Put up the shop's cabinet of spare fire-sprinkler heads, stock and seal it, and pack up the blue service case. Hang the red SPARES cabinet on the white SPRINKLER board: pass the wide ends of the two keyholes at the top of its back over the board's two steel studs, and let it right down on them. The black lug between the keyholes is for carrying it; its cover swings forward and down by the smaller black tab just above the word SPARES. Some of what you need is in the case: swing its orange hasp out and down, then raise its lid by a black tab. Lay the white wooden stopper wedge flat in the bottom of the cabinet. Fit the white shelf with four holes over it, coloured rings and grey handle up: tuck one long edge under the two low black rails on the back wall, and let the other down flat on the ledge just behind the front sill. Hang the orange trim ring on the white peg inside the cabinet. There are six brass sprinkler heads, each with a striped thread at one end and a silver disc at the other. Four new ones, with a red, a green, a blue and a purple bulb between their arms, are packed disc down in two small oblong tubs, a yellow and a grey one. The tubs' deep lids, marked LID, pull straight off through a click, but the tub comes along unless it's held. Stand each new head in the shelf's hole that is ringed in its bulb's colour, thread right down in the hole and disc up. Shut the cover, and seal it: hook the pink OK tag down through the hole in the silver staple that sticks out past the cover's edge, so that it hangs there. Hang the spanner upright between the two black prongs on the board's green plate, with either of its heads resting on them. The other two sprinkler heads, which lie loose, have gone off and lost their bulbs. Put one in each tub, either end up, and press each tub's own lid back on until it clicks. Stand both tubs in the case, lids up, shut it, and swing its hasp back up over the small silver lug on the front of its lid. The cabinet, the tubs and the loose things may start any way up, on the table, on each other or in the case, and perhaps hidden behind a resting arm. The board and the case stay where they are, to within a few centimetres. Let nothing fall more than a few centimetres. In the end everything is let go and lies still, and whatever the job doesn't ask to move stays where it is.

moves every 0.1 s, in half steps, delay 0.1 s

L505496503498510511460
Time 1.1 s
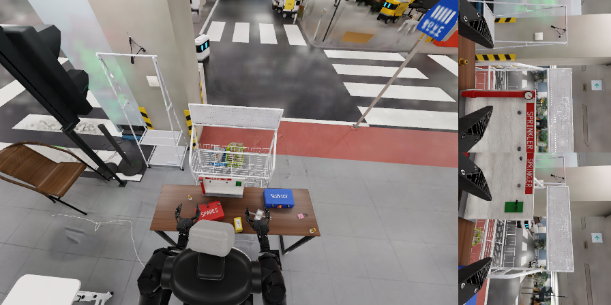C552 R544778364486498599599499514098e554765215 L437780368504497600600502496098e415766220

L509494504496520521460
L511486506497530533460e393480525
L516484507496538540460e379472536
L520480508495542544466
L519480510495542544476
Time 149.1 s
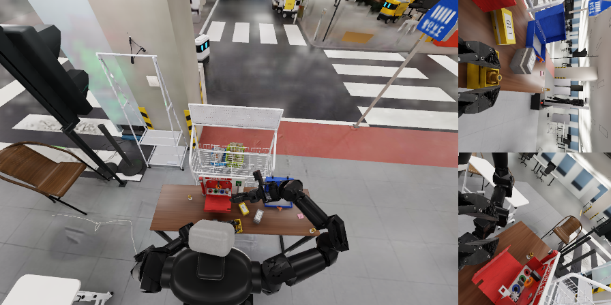C552 R504742354414550507541561567032e610708290 L520816334596526513514500401032e394772274

L500502500500500500476
L500500500500500500486
L500500500500500500486
L500500500500500500486
L500482500
L500464500
L500448502
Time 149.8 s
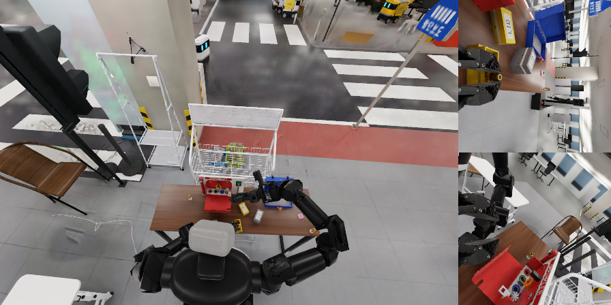C552 R504742354414550507541561567032e610708290 L521814334596526513514500401015e393772274

L500448502
L500448502
L498448502
L498466502
L499486504
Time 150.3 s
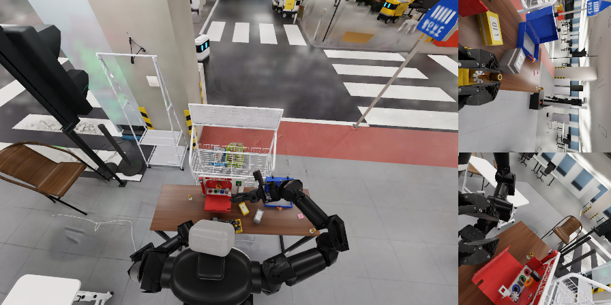C552 R504742354414550507541561567032e610708290 L521803334596526513514500401016e390770274

L498498502
hold
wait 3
R502514518509496506513 L479476480506500491490
R504526538521494512513 L458456458513500483490
R504544556531490520510 L434436457519498474490
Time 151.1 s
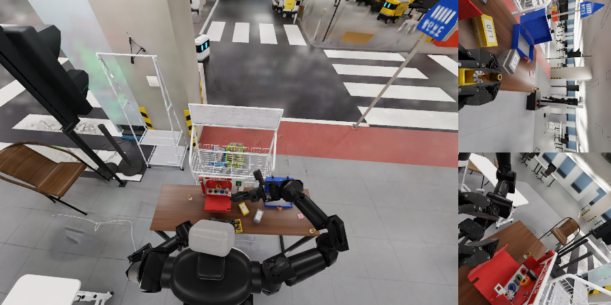C552 R505743357412547509539558572038e610710290 L518799332597521514514503401016e387768273

R504554569538488525500 L422418467524496466490
R506568558540486526500 L416416509525496464490
R506572546542486526500 L417420544525496464490
R503574524542486526500 L432434586522496471490
R502574508543486528500 L450448604518496478490
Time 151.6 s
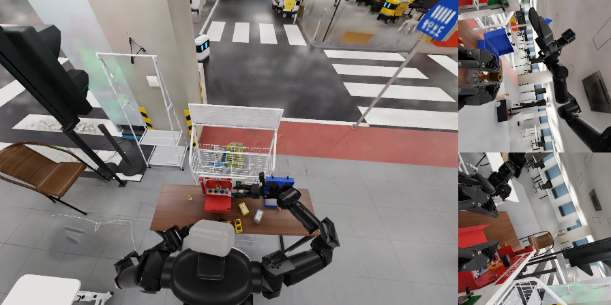C552 R506754372403523511518531593044e607723290 L499777333598488517519519404016e379762266

R501576496543486528500e456598505 L465456597515496483490
R503578493542488526500e439608511 L471466578511498485490
R501572475543490528500 L486484540505500493490
R501572455543490528500 L495496515
R498568441538488525500
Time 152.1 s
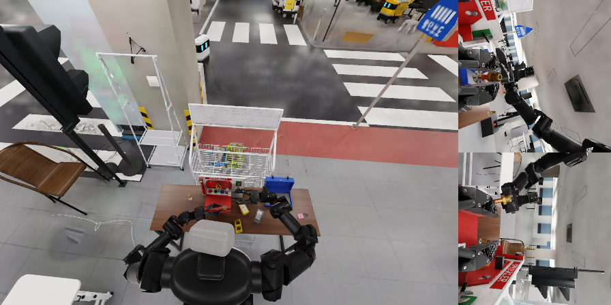C552 R506770368400495501502491600044e595746292 L492769351595474517524525406016e385767274

R497562439536490523500
R498546453528494519500
R497538464519498512500
R499518484509500506500
R499508496
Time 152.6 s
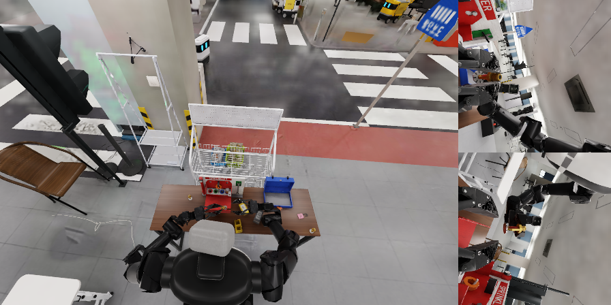C552 R506781356402481490497465594044e578761293 L492769350595474517524525406016e385767274

hold
hold
hold
R481494498
R460490494498502502500
R455488489
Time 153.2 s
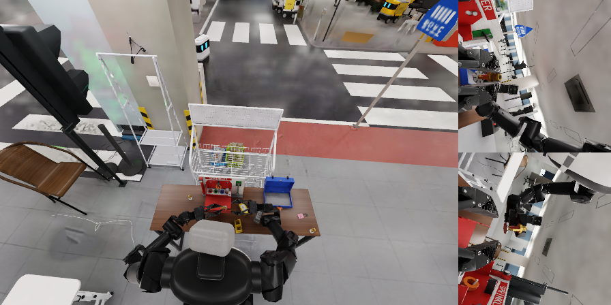C552 R503781356402480491499464593044e577762293 L492769350595474517524525406016e385767274

R461492488
R470494492
R474494493496500501500
R485496495
R495500495
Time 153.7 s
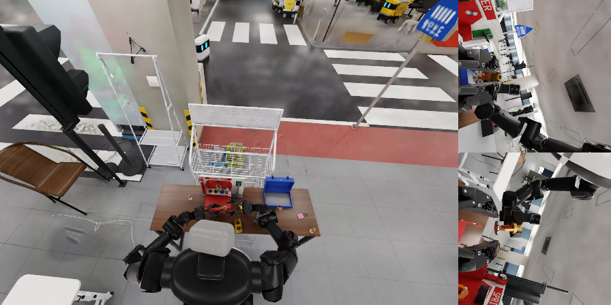C552 R495778355403479492500466594044e578762292 L492769350595474517524525406016e385767274

R499504496
R500504498
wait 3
R500502498500500500460
R500500498500500500460
R500500500500500500464
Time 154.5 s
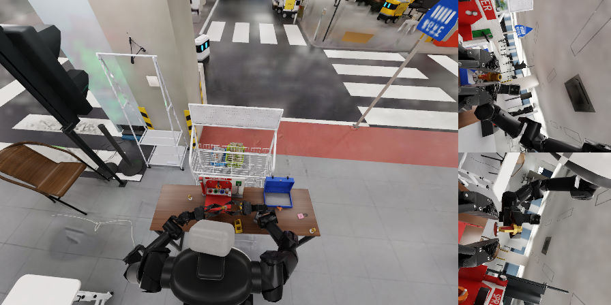C552 R495779354403479492500466594032e578762291 L492769350595474517524525406016e385767274

R500500498500498500472
R500500500500498500472
R498500500502500500472
hold
hold
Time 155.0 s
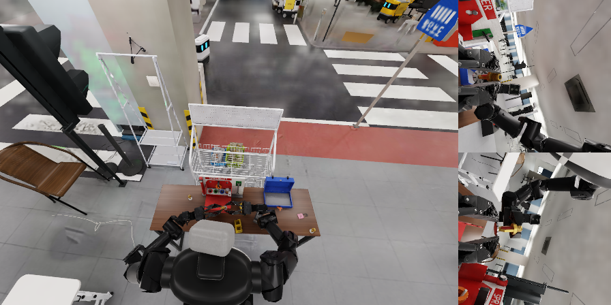C552 R495779354403479492499466594028e578762291 L492769350595474517523525406016e385767274

hold
hold
L500500500500500500514
L500500500500500500514
L500500500500500500512
R503496504 L500500500500500500506
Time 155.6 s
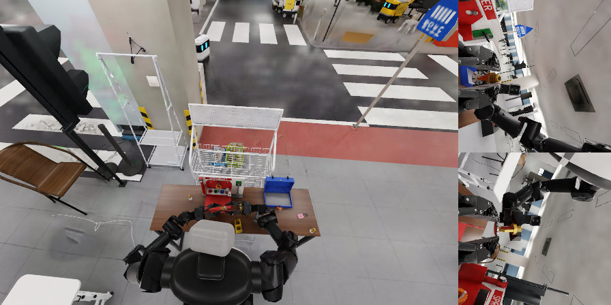C552 R495779354403479491498466594028e578762292 L492769350595474517523525406025e385766274

R503498504
hold
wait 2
L473506496
L443514492
L411522506491490508500
